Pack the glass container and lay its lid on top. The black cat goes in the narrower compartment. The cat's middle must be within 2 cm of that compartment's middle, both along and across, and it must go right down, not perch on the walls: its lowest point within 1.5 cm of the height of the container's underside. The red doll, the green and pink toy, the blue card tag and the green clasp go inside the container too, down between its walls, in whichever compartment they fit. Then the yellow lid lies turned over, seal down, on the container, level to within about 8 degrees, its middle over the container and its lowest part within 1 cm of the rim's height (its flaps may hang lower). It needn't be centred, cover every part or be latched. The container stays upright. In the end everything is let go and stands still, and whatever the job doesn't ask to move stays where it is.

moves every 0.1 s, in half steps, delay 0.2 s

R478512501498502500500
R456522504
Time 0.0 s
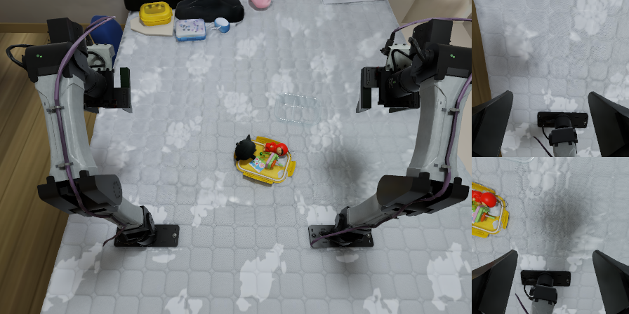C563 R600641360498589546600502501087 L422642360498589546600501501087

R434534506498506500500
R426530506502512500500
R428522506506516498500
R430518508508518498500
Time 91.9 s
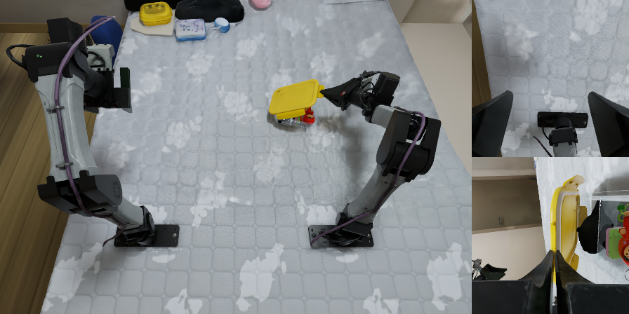C563 R584678409434525571526596489002 L422642360498589546600501501087

R519548489507492518499
R515540489509492516499
R513544489509492514499
R511536489505492512499
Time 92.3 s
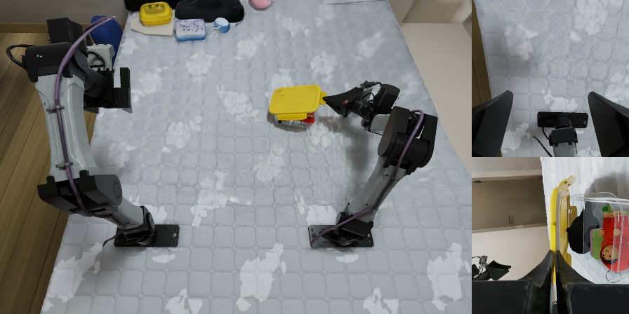C563 R588686408432518571518598492002 L422642360498589546600501501087

R507528490504492508499
R505524490504492506499
R505530490502494506499
R505534488498494506499
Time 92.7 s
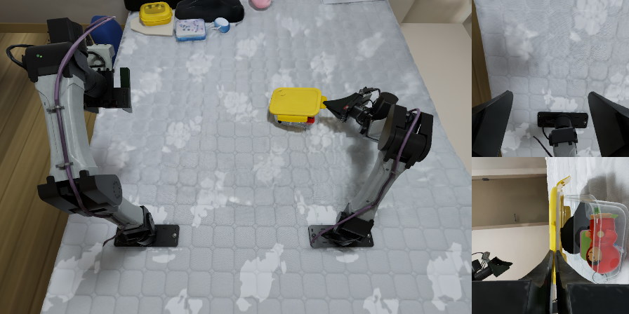C563 R590691408431513571514599495002 L422642360498589546600501501087

R505534488496496506499
R503532488496496506499
R503532490498496506499
R503534490496496506499
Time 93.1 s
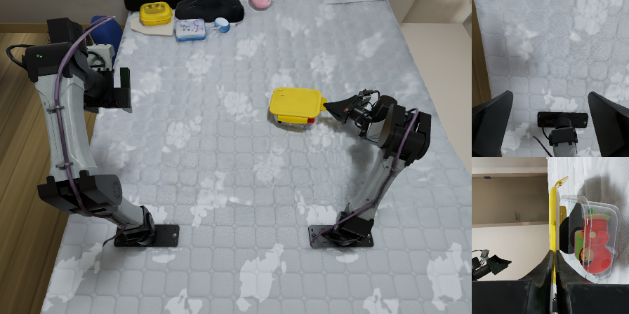C563 R591694407431511571512599496002 L422642360498589546600501501087

R503528490496496506499
R501522490496496506499
R501516490496496504499
R501518490496496504499
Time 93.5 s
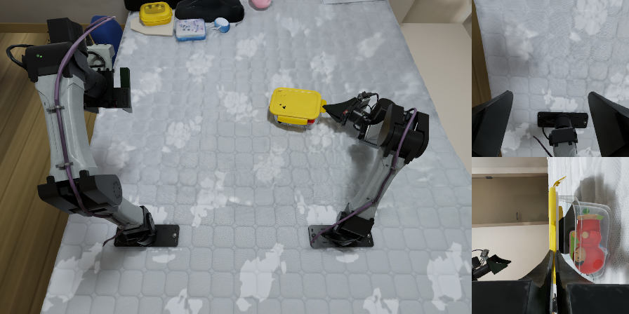C563 R591697407430510571511599497002 L422642360498589546600501501087

R501518490494496504499
R501518490494496504499
R499516490494496504499
R500510492
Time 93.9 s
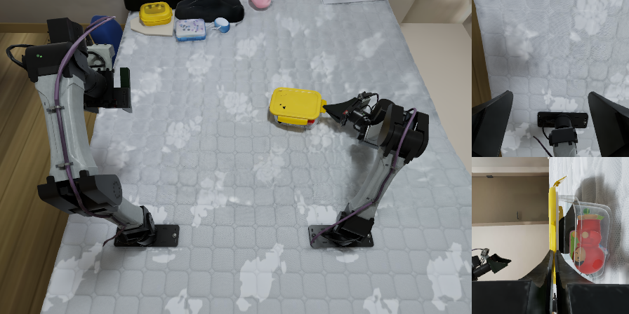C563 R592697407430510571511599497002 L422642360498589546600501501087

R498506494
R498502494
R496502494
R496502496
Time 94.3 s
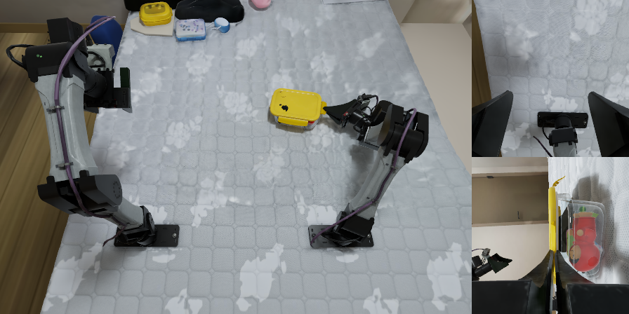C563 R592698407430510570510599496002 L422642360498589546600501501087

R496502496
R496502496
R498502496
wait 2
R498500500500500500514
R498500500500500500513
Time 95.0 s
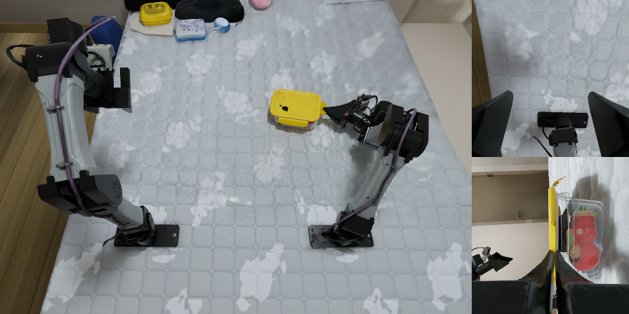C563 R592699406429510570509599496002 L422642360498589546600501501087

R500500502500502500510
R502500506
R502500508
R504500508
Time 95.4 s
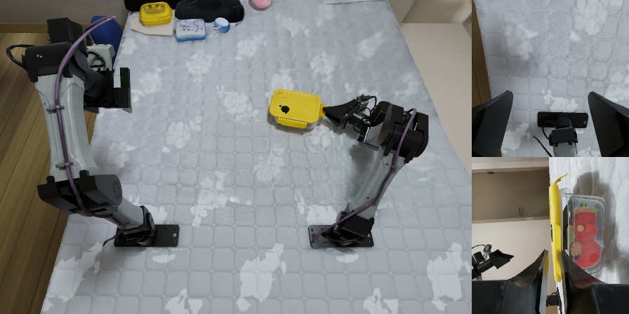C563 R591699405428509568508600495014 L422642360498589546600501501087

R522508503
R542514500
R560500495
R566482492
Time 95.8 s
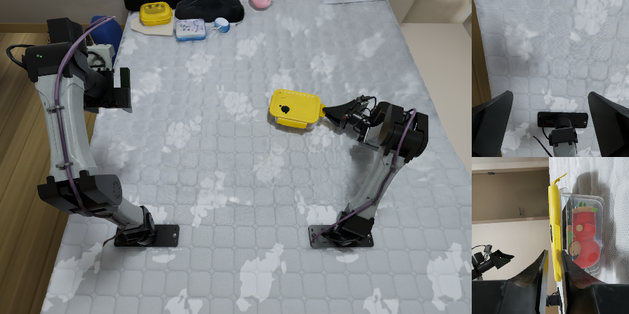C563 R592700405428510569508600494014 L422642360498589546600501501087

R554468495506496496500
R534436498504494496500
R518404499504494496500
R508406500506494496500
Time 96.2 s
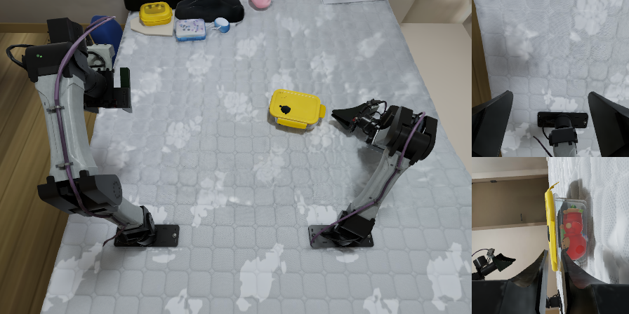C563 R602701404431510571507599493014 L422642360498589546600501501087

R506418502510494493500
R508448502508496496500
R506466500
R506466500504498498500
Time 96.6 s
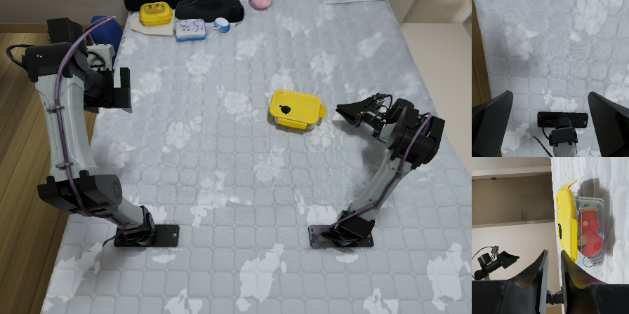C563 R603693403430510570508599493014 L422642360498589546600501501087

R506466500506498496500
R504466502508498496500
R504468504508498496500
R502480502506498498500
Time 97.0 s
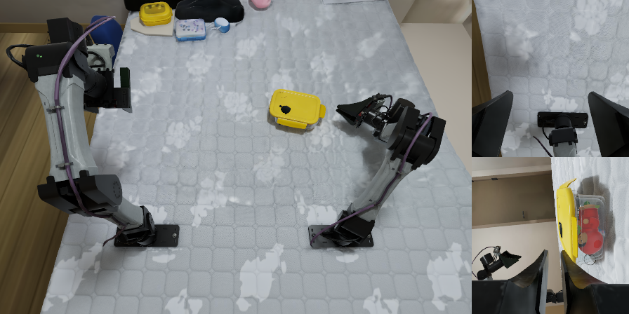C563 R603692403429511570507599492014 L422642360498589546600501501087

R500496500
R500504498
R500504500
R500506500
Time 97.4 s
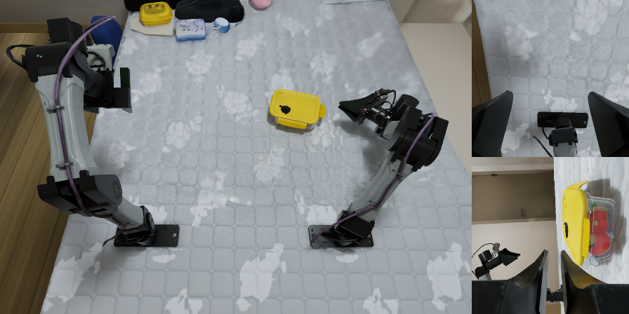C563 R603688404429509569509600496014 L422642360498589546600501501087

R500504500
R500504500
R500504500
R500504500
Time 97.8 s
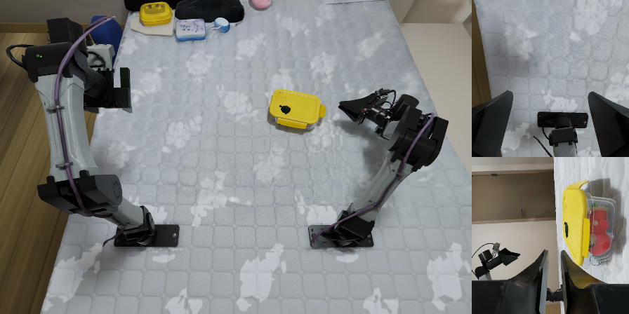C563 R603688404429509569509600496014 L422642360498589546600501501087

R500504500
R500504500
R500504500
R500504500
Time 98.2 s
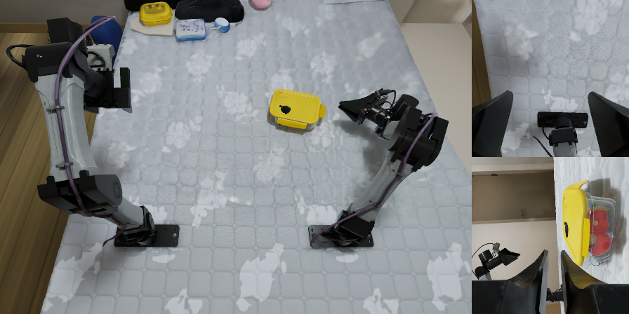C563 R603688404429509569509600496014 L422642360498589546600501501087

R500504500
R500504500
R500504500
R500504500
